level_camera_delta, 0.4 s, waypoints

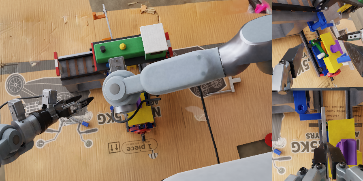R -46 1041 281, -3 98 22, 99 0 17, 6. L -167 1008 258, 67 51 54, 70 -67 -25, 65. Camera 1206, 0 96 27, 100 0 0

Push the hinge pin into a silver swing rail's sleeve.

R500500500500500500494 L505507458506538532497
